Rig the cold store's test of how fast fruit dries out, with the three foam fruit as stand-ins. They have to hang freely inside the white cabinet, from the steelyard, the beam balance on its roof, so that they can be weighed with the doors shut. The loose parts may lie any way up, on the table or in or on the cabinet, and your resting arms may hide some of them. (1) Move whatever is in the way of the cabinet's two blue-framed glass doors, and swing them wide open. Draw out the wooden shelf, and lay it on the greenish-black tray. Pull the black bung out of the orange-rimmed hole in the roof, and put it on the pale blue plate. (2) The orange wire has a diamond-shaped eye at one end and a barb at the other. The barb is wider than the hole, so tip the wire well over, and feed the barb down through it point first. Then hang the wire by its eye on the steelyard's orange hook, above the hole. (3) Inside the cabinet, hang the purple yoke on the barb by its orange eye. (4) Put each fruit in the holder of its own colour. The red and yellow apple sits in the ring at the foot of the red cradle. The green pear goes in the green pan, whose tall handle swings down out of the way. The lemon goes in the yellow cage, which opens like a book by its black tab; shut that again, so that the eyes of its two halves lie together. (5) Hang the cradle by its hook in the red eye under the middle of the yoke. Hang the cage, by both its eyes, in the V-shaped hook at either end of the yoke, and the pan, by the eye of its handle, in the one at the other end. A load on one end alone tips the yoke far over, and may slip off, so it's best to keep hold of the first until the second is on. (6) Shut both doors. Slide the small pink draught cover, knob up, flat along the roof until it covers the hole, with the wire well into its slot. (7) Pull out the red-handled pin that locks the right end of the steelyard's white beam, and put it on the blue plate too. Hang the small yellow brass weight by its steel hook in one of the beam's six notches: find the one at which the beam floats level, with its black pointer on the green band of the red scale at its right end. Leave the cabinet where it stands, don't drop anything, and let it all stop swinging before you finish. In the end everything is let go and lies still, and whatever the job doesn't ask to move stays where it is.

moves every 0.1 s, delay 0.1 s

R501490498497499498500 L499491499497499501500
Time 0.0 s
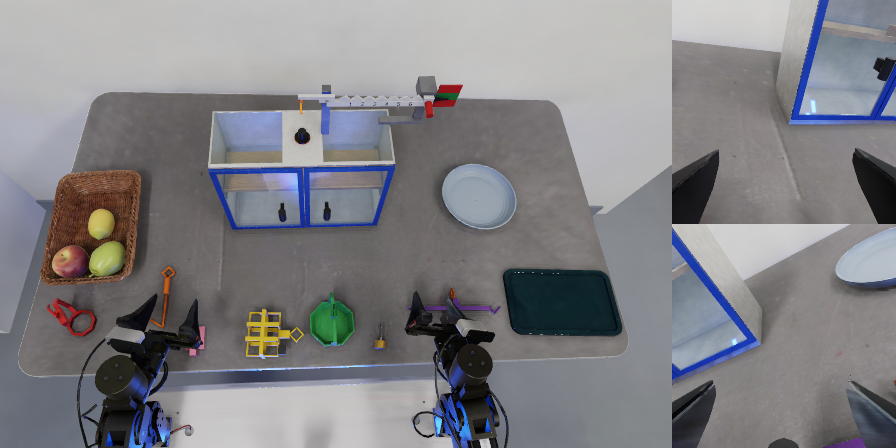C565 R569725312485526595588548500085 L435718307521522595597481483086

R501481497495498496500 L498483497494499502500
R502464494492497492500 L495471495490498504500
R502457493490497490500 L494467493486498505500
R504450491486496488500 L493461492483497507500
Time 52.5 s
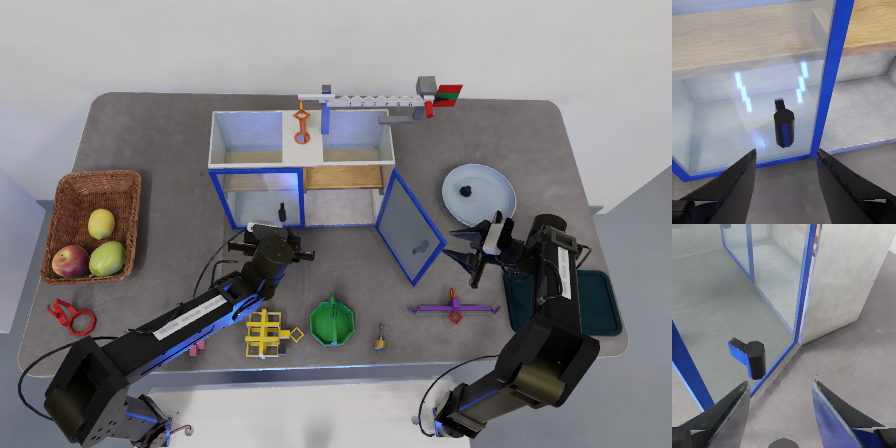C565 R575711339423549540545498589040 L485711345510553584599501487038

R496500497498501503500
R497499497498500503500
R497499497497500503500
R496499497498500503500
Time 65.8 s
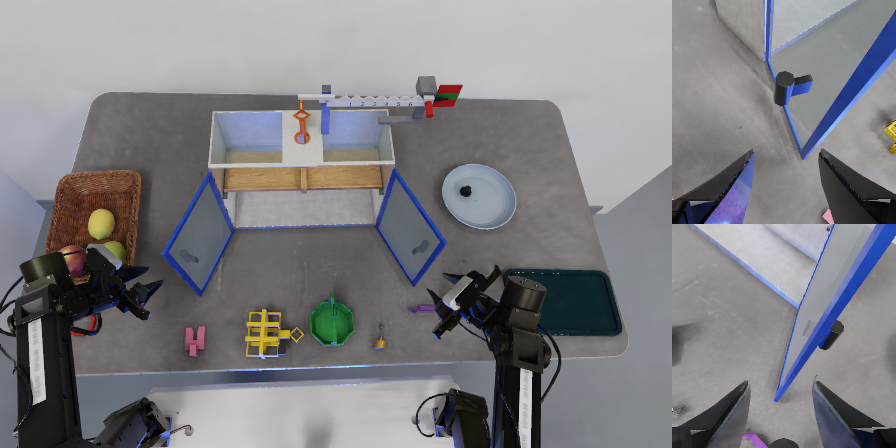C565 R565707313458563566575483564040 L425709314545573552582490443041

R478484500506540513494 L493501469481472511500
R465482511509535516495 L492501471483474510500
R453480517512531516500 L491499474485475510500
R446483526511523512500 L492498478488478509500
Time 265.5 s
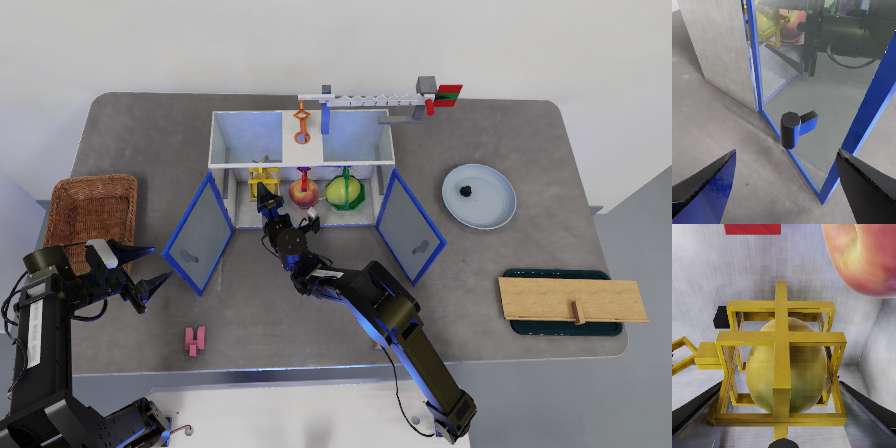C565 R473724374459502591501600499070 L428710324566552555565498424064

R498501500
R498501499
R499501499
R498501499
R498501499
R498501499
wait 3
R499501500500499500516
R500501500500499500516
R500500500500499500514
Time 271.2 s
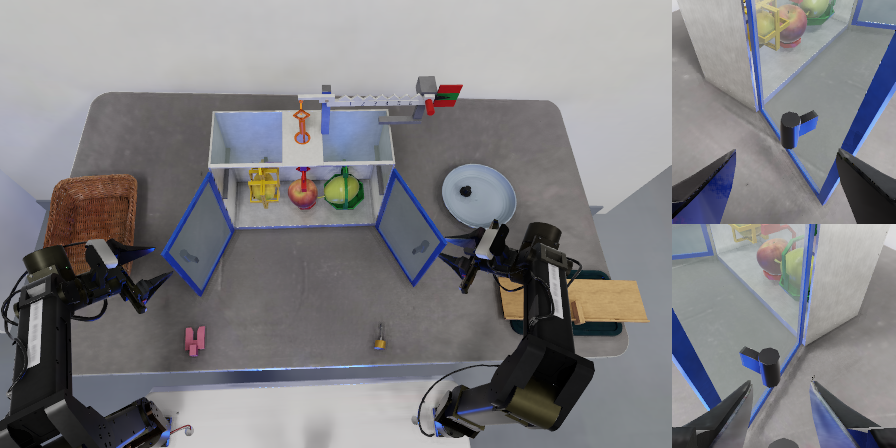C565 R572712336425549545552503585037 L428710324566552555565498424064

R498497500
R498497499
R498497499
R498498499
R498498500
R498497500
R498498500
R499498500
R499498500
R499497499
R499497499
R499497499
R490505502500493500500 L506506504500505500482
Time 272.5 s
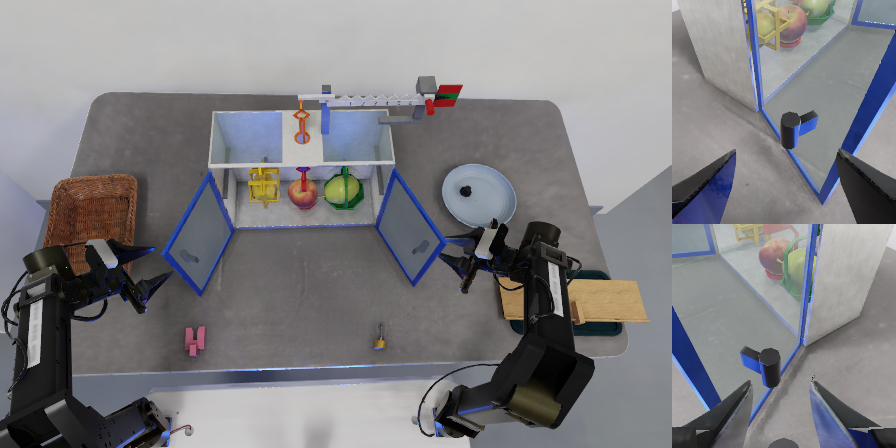C565 R572712336425549544551502586037 L428710324566552555565498424064

R482512505500486499500 L513512507500510500482
R484510503500488500500 L511509506501508500490
R486508502501489500500 L509507505502508501487
R487508503501488500500 L510506506502508501487
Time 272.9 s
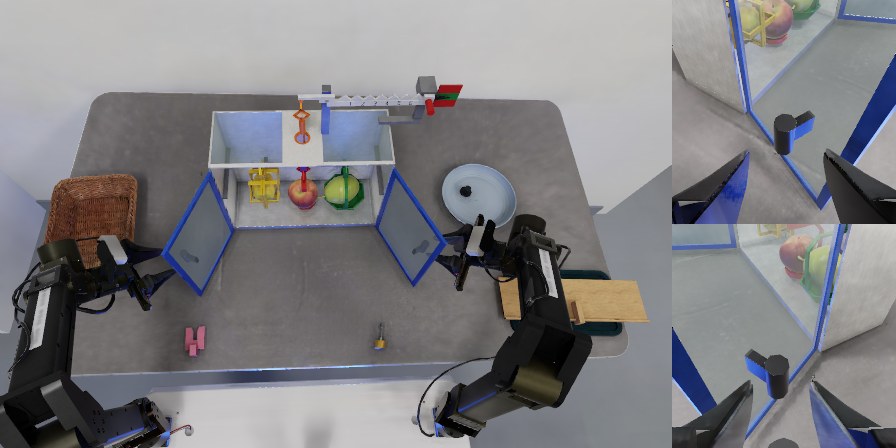C565 R567716338420549534540501592037 L431713326570552548558497419045

R485510502500488500500 L511508505501508500493
R489506500500491500500 L507505504501506500500
R494501499500495500500 L506504504501505500500
R497500499 L507504503501505500500
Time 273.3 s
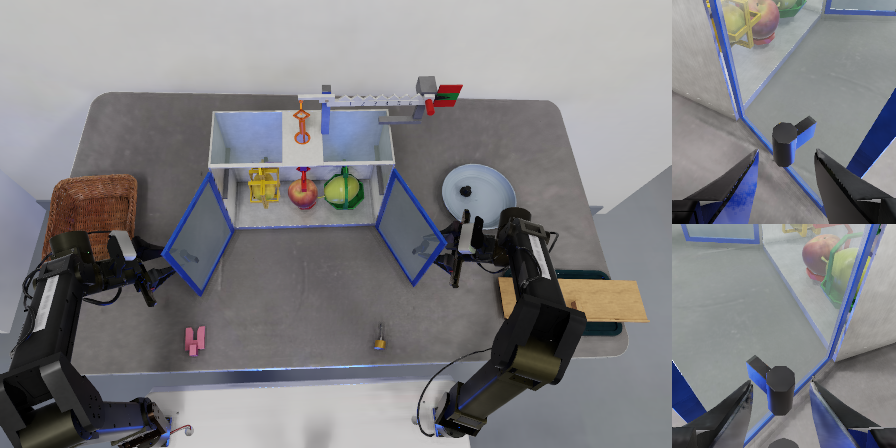C565 R563719339416549525528500596037 L434716328573553543551498414035

R498500499 L507504502501505499500
R498500499 L506504503501505499500
L506504503501505499500
L507504502500505500500
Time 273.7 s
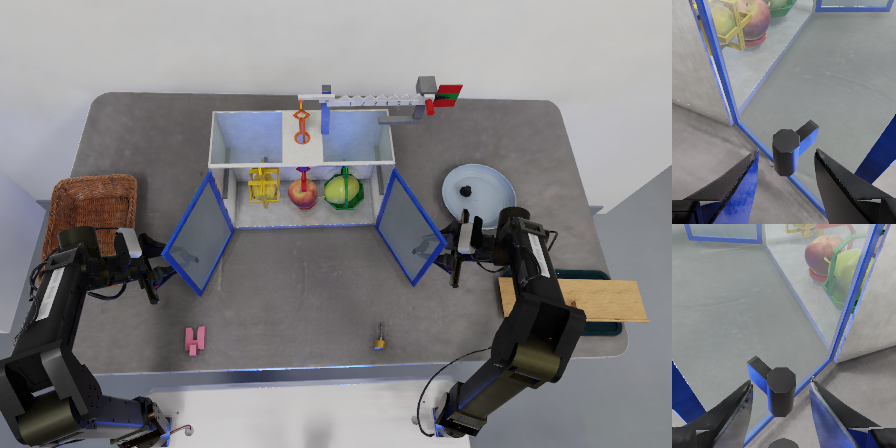C565 R563719339416549524527500596037 L436718329576552539546499411035

L505502501500503500500
L502501500
hold
hold
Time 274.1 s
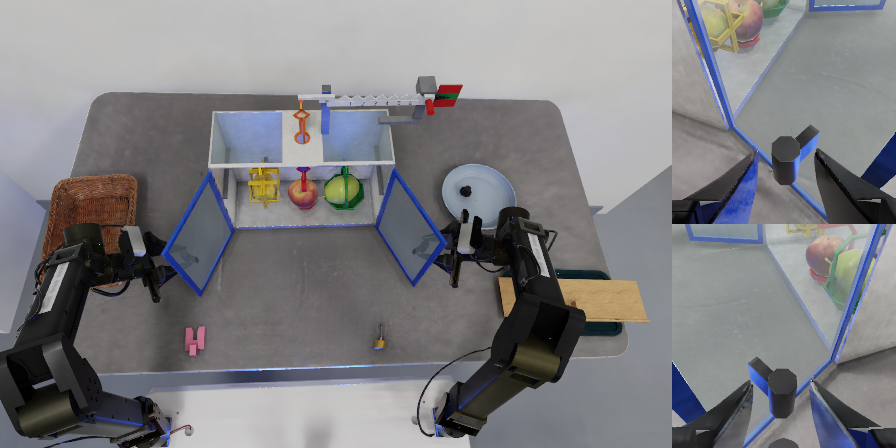C565 R563719339416549523527500596037 L437718330577552536543499410035

hold
R500500500500500500494 L500501500500501499494
R500500500500500500494 L500500500500500499494
R500500500500500500488 L501499499500500499488
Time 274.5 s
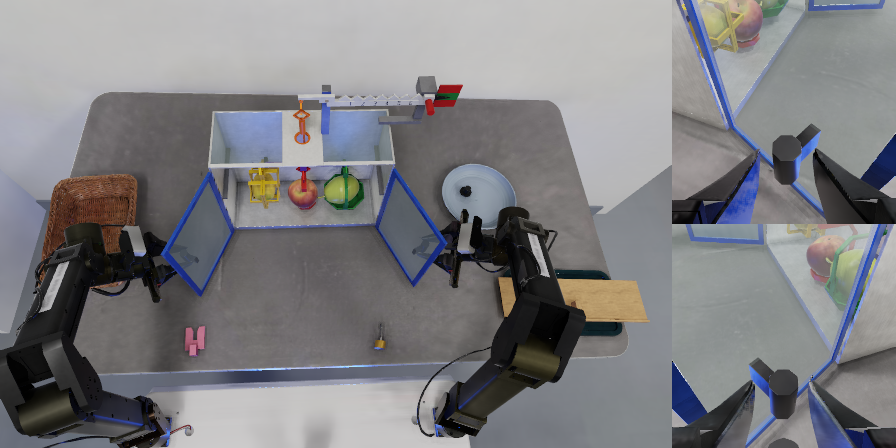C565 R563719338416549523527501596033 L437719330577552536543499410032

R500500500500500500488 L501499499500500499488
R500500501500500500488 L501500499500500499488
R501499502502500500488 L500500501500500500488
R501499502502500500494 L500499501500500500494
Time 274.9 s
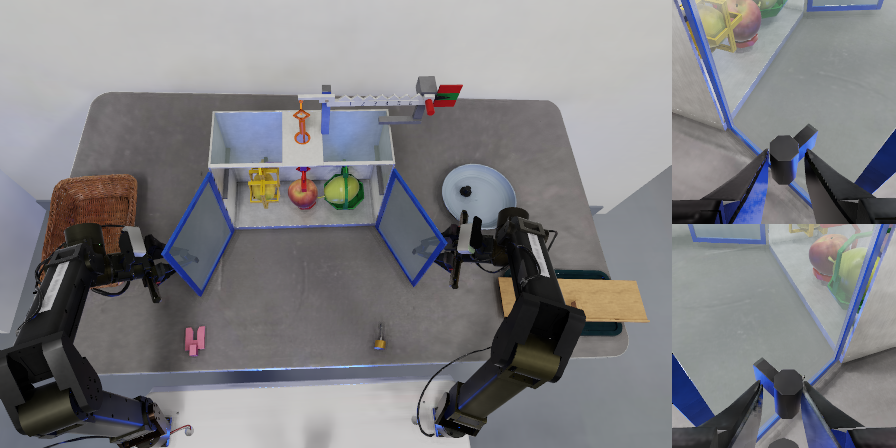C565 R563719338416549522527502596024 L437719329577552536543499410022

R501499502502500500494 L500500501500500500494
R501499502501501500494 L500500501500500500494
R501499502501501500504 L500500501500500500504
R501499502
R501499502
R501500502
R501499502
R501499502
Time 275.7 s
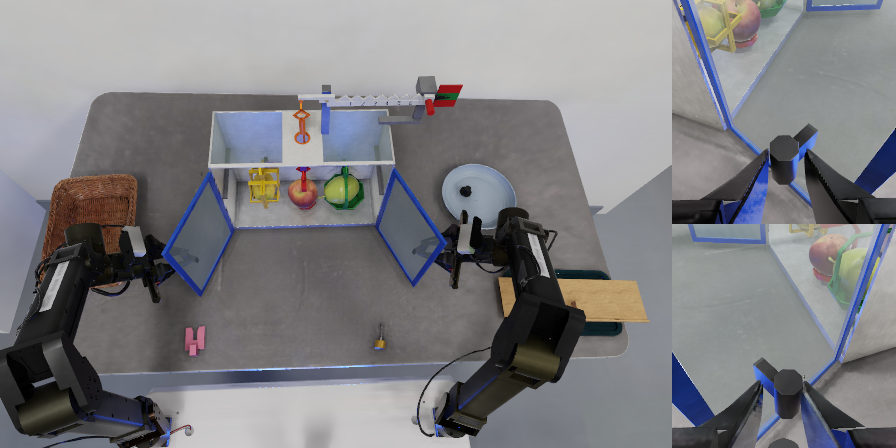C565 R562719338416549522527502596024 L437719329577552536542499409022

R501500502
R501500502
R501499502
R501499502
R501500502
R501500502
R493500498501504500500
R485500494501508500500
R475500491501512500500
R469500490500516501500
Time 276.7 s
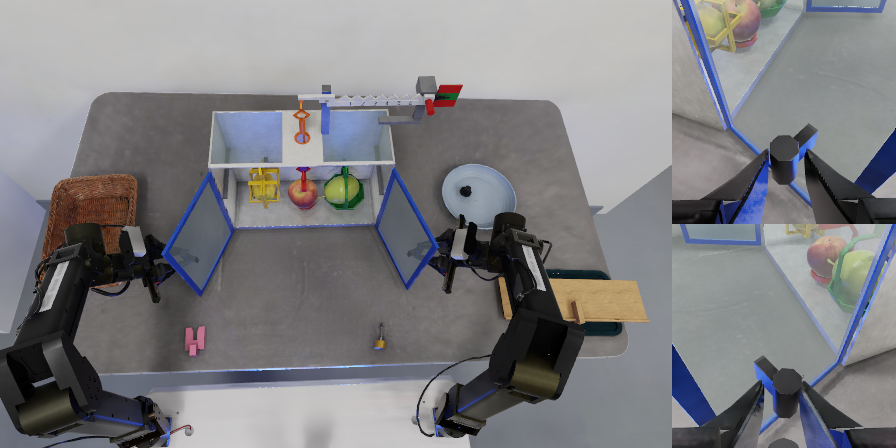C565 R559719335418549528532500595022 L437719329577552536542499409022

R466499494499518501504
R465499498498519502504
R500500500500500500500 L500500500
R500500500500500500504
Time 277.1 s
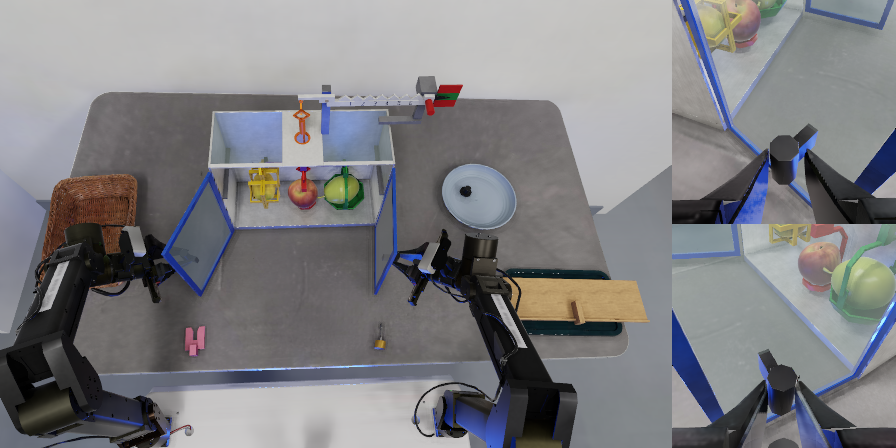C565 R547719332424550542548500588017 L437719329577552536542499409022

R498499498
R496500500501503499500
R498500500
hold
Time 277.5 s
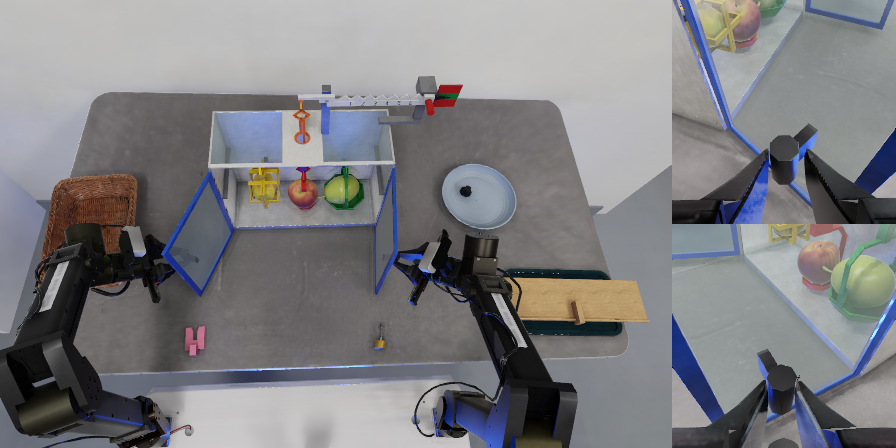C565 R547719332424550542549500587017 L437719329577552536542499409022

R492500499501504500500
R485500499500508501500 L499499500
R474500502500513501500
R465500504500515501500
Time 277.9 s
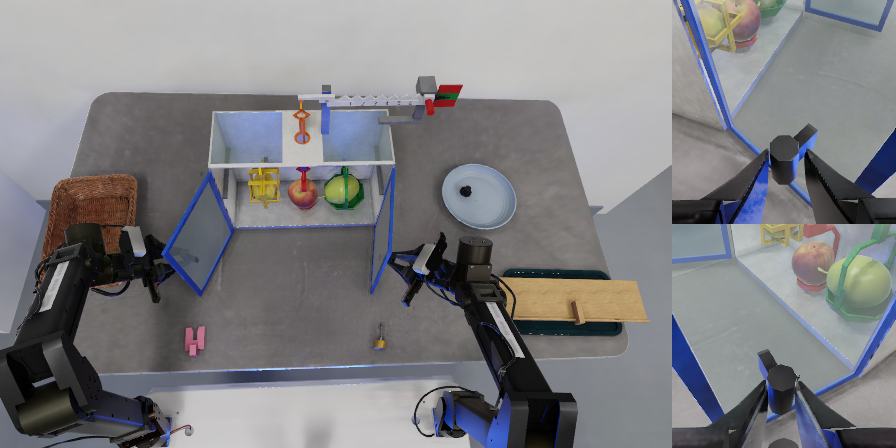C565 R544719332428550548555500583017 L437719329577552536542499409022

R471499505500513501500
R473499509500513501500
R469500512500514501500
R474499511501513501500
